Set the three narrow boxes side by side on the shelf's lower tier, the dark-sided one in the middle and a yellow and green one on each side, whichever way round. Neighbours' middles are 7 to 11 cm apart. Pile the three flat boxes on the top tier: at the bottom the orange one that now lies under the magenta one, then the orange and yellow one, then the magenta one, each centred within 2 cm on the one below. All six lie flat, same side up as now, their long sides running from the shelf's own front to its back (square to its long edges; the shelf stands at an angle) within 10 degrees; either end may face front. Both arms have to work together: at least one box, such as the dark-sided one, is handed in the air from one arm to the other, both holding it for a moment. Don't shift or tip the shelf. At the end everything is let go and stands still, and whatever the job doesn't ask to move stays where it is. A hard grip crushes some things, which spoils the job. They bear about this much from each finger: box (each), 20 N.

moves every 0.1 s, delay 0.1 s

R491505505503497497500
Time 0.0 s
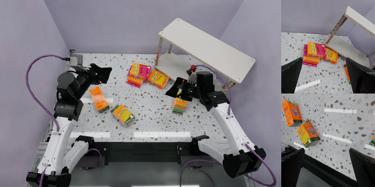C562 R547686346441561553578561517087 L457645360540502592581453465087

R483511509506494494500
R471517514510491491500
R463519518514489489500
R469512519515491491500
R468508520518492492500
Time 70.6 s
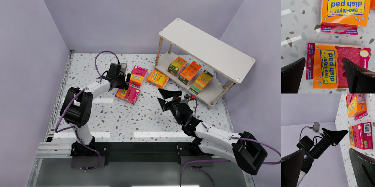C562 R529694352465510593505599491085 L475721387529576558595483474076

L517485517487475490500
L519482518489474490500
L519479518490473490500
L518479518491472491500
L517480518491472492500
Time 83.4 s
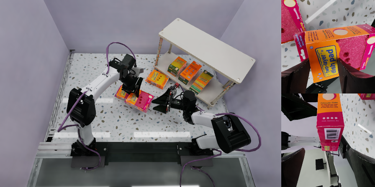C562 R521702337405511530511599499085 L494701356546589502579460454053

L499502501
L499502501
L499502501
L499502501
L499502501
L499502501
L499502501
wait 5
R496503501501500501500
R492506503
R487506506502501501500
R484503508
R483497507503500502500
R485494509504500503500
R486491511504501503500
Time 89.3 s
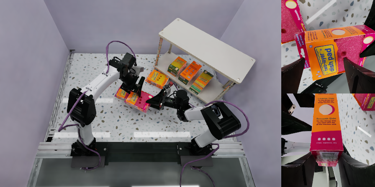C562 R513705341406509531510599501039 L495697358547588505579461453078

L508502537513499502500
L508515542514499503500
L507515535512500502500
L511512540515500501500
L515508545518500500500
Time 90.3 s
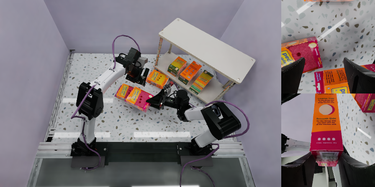C562 R513703341406508532509599504039 L502705381545585527582473449078

R497491490497505499500 L522506540517500499500
R500496490494508497500 L522509539517499499500
R502501489492510496500 L524508540517499499500
R503499484491512495500 L529510546519498498500
R502499488493510496500 L524507538516498499500
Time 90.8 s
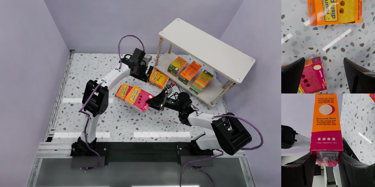C562 R511694335407504537508599508039 L510710393545580539582480447078

R504502490492512495500 L525508536516498498500
R507509491490513494500 L526507537516497497500
R508510487489514493500 L532508543518496496500
R507510491491512494500 L526506535515497497500
R508511493491513494500 L527508533515496497500
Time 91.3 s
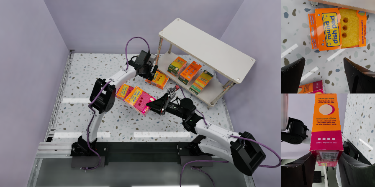C562 R512685328411502545507599510039 L518718403545575549583486446078

R509516494490515493500 L528507533516495496500
R510514490490516493500 L534507539519494494500
R510513494492513494500 L528505531516495494500
R513511495493516494500 L518500522512496496500
R515511495492519492500 L509491516509497496500
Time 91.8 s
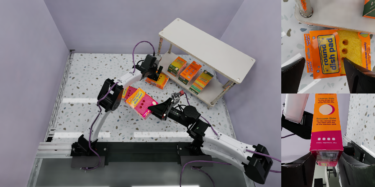C562 R514681323416502554508599507039 L527725409545569557584490446078

R516504489493520493500 L505485515508497496500
R519493489495521494500 L504485513507497497500
R524487499496524494500 L503487512507497497500
R528485503496526494500 L503488511506498498500
R532487507496527493500 L502492507504499498500
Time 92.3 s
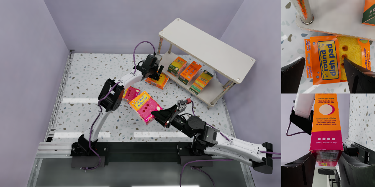C562 R518674313424503565508600504039 L528723412546564562585491447078

R536486509496528493500 L501495503
R539481515498531493500 L500498501
R541477519499532493500
R534486520500528493500
R530487524501528492500
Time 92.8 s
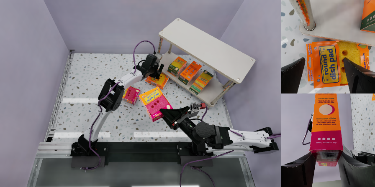C562 R527660313441504581505600499039 L528722413546562563585491448078

R526486525503528491500
R522484522503524492500
R520480526503524494500
R521481531503524494500
R519482532503523494500
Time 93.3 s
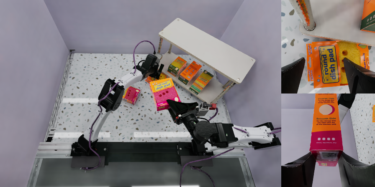C562 R532651321462503593505600499039 L528722413546562563585491448078

R518483536503522494500
R515483537502520494500
R514480540502520495500
R510480541502518495500
R505482541502515496500
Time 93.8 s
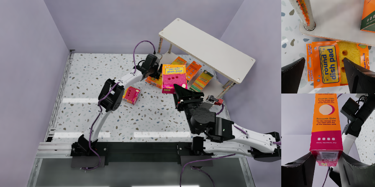C562 R539642337491501600505600500039 L528722413546562563585491448078

R504485542501514496500
R501489529501509496500
R500490530501508497500
R502492533500509497500
R505490541500512498500
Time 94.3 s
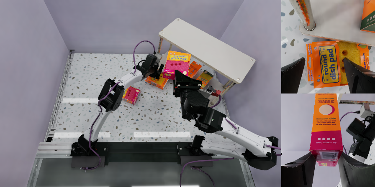C562 R540639351506499600507600500039 L528722413546562563585491448078

R505491533500510498500
R502495532500509498500
R503498534500509498500
R507494542501512499500
R506497534500510498500
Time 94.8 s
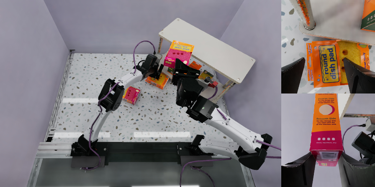C562 R544636366522498597505600501039 L528722413546563563585491448078

R504499534500509498500
R504500535500510499500
R506499544501512500500
R506503535500510499500
R507507534499510499500
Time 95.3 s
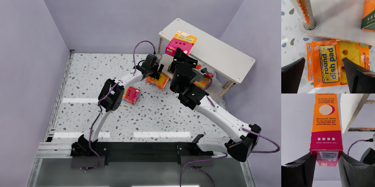C562 R545636381535497594504600502039 L528722413546563563585491448078

R509507534500510499500
R512506539500512500500
R511509534499510499500
R511512526499508499500
R513510519499506499500
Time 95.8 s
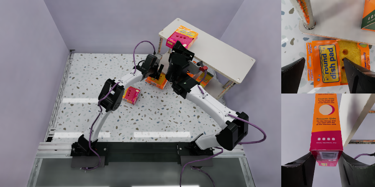C562 R548639393543496590504600502039 L528722413546563563585491448078

R514508517500505499500
R512511517499504499500
R507513516498502498500
R504514514497501497500
R503515513496501497500
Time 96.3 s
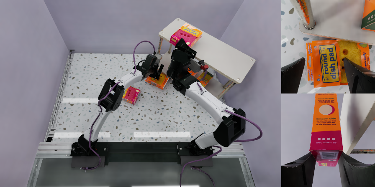C562 R553639398548494588502600506039 L528722413546563563585491448078

R503516512496501497500
R503517513495501497500
R503517513495501497500
R501515511495501497500
R500513508496500497500
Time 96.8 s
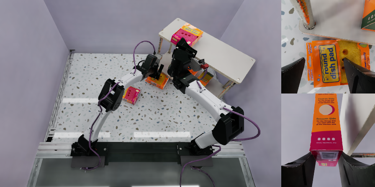C562 R555641400549494587503600505039 L528722413546563563585491448078

R499510506496500498500
R499509505497500498500
R500510505496500498500
R500510505496500498500
R499510504496500498500
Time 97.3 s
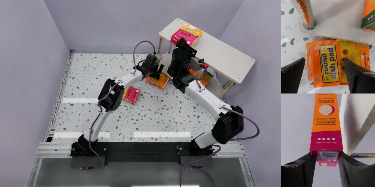C562 R555642401549494587503600505039 L528722413546563563585491448078

R499508503497500498500
R499506502497500498500
hold
hold
hold
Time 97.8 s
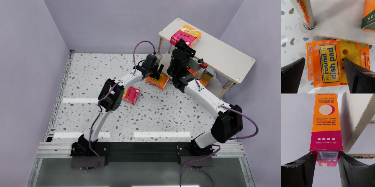C562 R555644402548496587505600502039 L528722413546563563585491448078

R500498500
hold
hold
hold
hold
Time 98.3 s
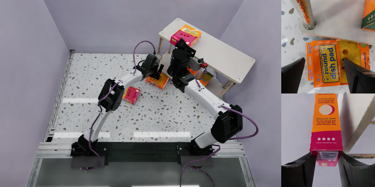C562 R554644402548496587505600502039 L528722413546563563585491448078

hold
R501503499 L501501498500499500500
R501505499 L501503496500498500500
R501506499 L501504495
R501509499 L503504495501497500500
R502512499 L505503497502497499500
R502513499500501500500 L506501499503497498500
R502514499 L506501501503498498500
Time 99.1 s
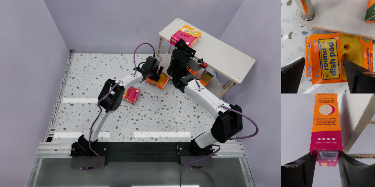C562 R555645402548497587505600501039 L527726410543565562586492449078

R502512499 L505501503503498497500
R502513499 L505502503502498498500
R502514499 L505505502502499498500
R502514499 L505507502
R502513499 L504509502
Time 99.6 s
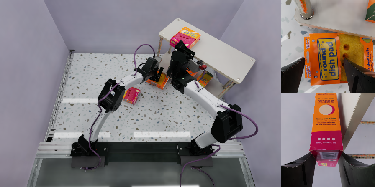C562 R555648402549497587505600501039 L527726410543564563586491450078

R502511499 L504511501
R502508499 L503514501
R502507499 L503515500
R502507499 L502518499
R502507499 L502521498
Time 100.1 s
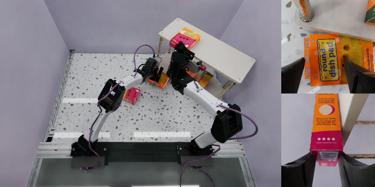C562 R555649402549496587504600502039 L528726411544562565586491450078

R502507499 L501522498
R502506499 L501522497
R502506499 L500522497498499502500
R501505499 L500522496497499502500
R501505499 L500522496497499502500
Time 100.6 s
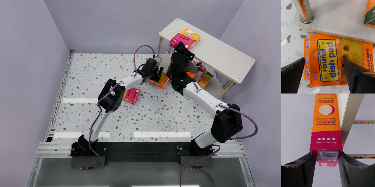C562 R555649402549495587503600504039 L528727411545560566586491450078

R501505499 L500522496497499502500
R501505499 L499522496497499503500
R501505499 L499521496497500503500
R501505500 L499521496497500503500
R501505500 L499521496497500503500
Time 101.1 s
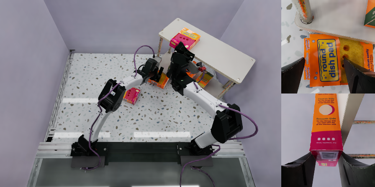C562 R555649402548495587503600504038 L529727411545559567586490451078

R501505500 L498521496497500503500
R500500500500500500500 L500500500500500500500
L500500500
hold
hold
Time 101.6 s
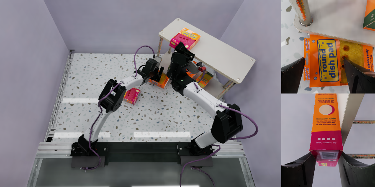C562 R555649402548495587503600504038 L529727412545558568586490451078

R500500500500500500533 L499502499500500501495
R500500500500500500533 L499502499500500501495
R497498499499502497526 L499503499500500501491
R494487498500504496500 L498503500499500501491
R490486496498507492500 L497503501499500500491
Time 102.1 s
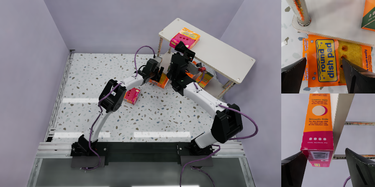C562 R556652401549498587507600499071 L531726411546558568586490451068

R488485495495511489500 L496503502499500501491
R483485493493512487500 L496503501499500501491
R481485491492512486500 L497503501499500501491
R483485487491513486500 L497503500499500501491
R485485485491514486500 L498503500499500501491
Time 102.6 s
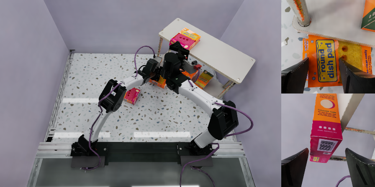C562 R552652399559497581524596486071 L530726412545558568587489451058

R490486488479510472500 L494500494499501501491
R494489492467507459500 L490498489499501501491
R498489496456504449500 L484498483499501501492
R498489497450502444500 L480497477499501502495
R496491498447500441500 L477495472498501503495
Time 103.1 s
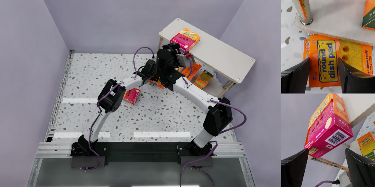C562 R551650396564498576560564451071 L528726410546555569586489451054

R495494497444499439500 L476493471497501503506
R497496501459499455500 L478479475498502502500
R500494505475499472500 L481464479
R502491505490499487500 L486460484
R505488512498499496500 L486454492503505496500
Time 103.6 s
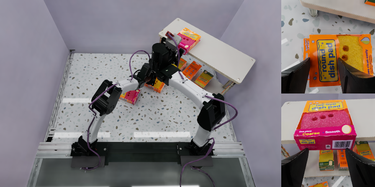C562 R553651395564502577577494436071 L521726401544561566587490451054

R507487518502498501500 L487449499507508490500
R510487525505498504500 L486445504510511485500
R511488528506498504500 L489439510513513482500
R505489525506497505500 L493434513515514479500
R500489521506496505500 L498429513517516478500
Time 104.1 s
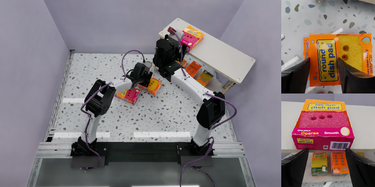C562 R559651400566503575575490435071 L511726399551561560583484447054

R497489516506496505500 L499423512518517477500
R498490514507497505500 L505425511518514481500
R498490513508498506500 L510429509517511484500
R498490512508498506500 L509427508517512484500
R494489506508498506500 L502425508517514482500
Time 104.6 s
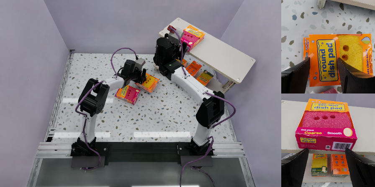C562 R559651401565503576576488436071 L508721401563553557575475439054

R494489506508498506500 L502428508516513484500
R490488499508498506500 L495423510517513483500
R479490497510493509500 L494420510517514482500
R480490497510493509500 L500424506517513484500
R483490498509494508500 L503428505517511486500
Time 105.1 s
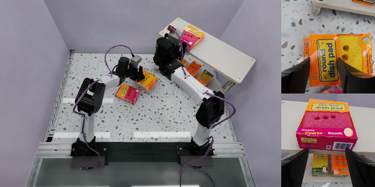C562 R558651402564503577577490437071 L503716403574544551566467433054

R475490494510490511500 L502424505518512486500
R477488494510491510500 L504427505517511487500
R470491496511485514500 L498419507518513485500
R476488496509488512500 L497421509518510486500
R482486495509491511500 L501423509518509488500
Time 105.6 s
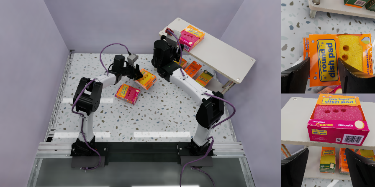C562 R552654403555505583583496445071 L501712403580538546559462428054

R478487497509488513500 L498420507518511486500
R480486496509489511500 L502424505518510488500
R482486495508490510500 L502428504517509489500
R476488494508487513500 L495424506516510487500
R478487494508489512500 L498427504516509488500
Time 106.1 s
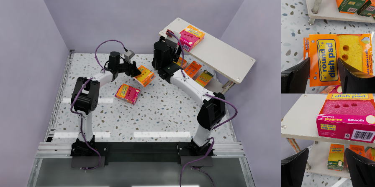C562 R549655404548506587588503452071 L499707405585532542552461425054

R470490494508485516500 L491419506516512486500
R475488494507488513500 L493428504515509488500
R469492493507484517500 L490424501514512486500
R464494492506481519500 L486424499513514485500
R458497489505479523500 L482421498512516484500
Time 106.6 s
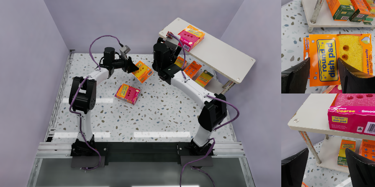C562 R543658404535510593592513464071 L494697407590522537543458420054

R464492490505483519500 L486429499513514487500
R463492488504482521500 L486436496511514488500
R461494485503482522500 L491449492509514490500
R457497482501480525500 L490454491508513491500
R454497478500479527500 L493459492508511493500
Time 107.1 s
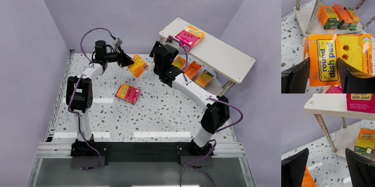C562 R532663402515518597594529480071 L489685409595510528530457415054

R453497476499479528500 L495463494509508495500
R454497473497480528500 L498465495510506496500
R454496472496480528500 L500467495510505497500
R454495469494481529500 L500469496509505497500
R456495467493482528500 L500469496509504497500
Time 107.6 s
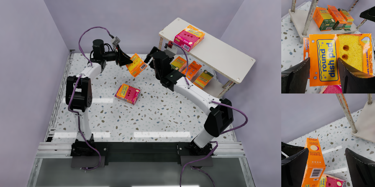C562 R520670394490528595586551495071 L487683408597507525526456414054

R457495464491483528500 L500471497509504498500
R459494462490483528500 L499478497507502498500
R460495460489484527500 L498484498504501499500
R459499459487483525500 L499488501503498500500
R467495467491487520500 L499490500
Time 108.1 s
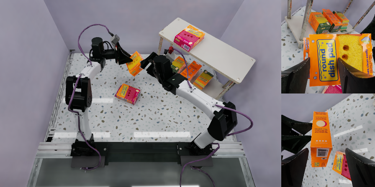C562 R510675383467538587571570496071 L488678408598503521521461410054

R473491483495491517500 L499492500
R477486495499494514500 L499494500
R479484503501495512500 L499498500
R481486508502496510500 L499502501
R481486510503497509500 L499505501
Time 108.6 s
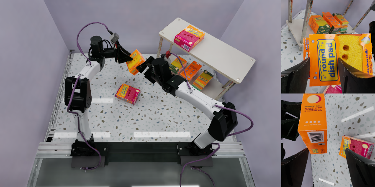C562 R504679379457543579565576493071 L488675407598503522521463410054

R482483512504498509500 L499505501
R483478512505499510500 L500504501
R484477514506499510500 L501504499
R484477514506499510500 L502503498
R484476512506499509500 L503502497
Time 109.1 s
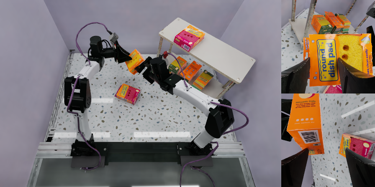C562 R503682381456546577564576492071 L486676409597504525524462411054

R485475511507499509500 L503502497
R487475509507500509500 L503502497
R488475509507500508500 L503502496
R488475509507500508500 L504502496
R488475509507500508500 L503502496
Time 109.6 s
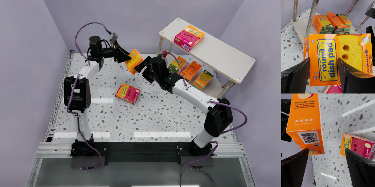C562 R502682381455546577564577492071 L485676409597504525525463411054

R488475508507500508500 L503502497
R490476508507500508500 L504502496
R491476507507501507500 L505502496
R492477508507501507500 L505502496
R493478507507501507500 L505502496
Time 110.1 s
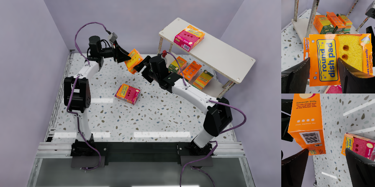C562 R501681382454545576562578492071 L485676409597504526525463411054

R495479508507501506500 L505502496500503499500
R496481508507502505500 L505502496
R497483507506502505500 L504502496
R498485506506502504500 L504504495499503500500
R498486506505502504500 L504505495498503500500
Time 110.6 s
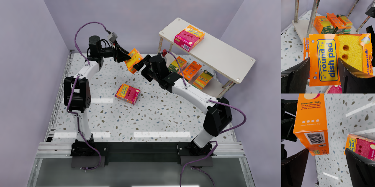C562 R500680382453543577561579493071 L485675409597503526525464410054

R498486506505502504500 L504505495498503500500
R499487506505502503500 L504505495498503500500
R501493503503501501500 L501505499
R504506498 L492505506498497500500
R504510496498500496500 L491505508498496500500
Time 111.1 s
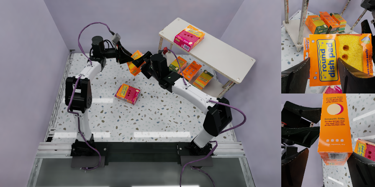C562 R498674385451534580555583498071 L490675406598502519518464409054

R504510496498500496500 L492505507498496500500
R503510496497500497500 L492505507498496500500
R503510496497499497500 L495505506498497500500
R502510495497499497500 L498504505
R502510495497499497500 L500503504
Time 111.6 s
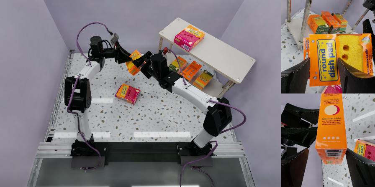C562 R499674385452535581555583497071 L487675407598503521520462410054

R502509496498499497500 L501503503
R501506497 L501503503
R501502498 L501503502
L501502501
R499498499
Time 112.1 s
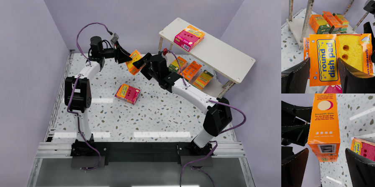C562 R499677385453538580558581495071 L487676408597503522522461410054

R499498499
R499498499
R499498499
R499497499
R499497500
R499497500
R498498502501499501495
R497499505502499501495
R497500507503499501491
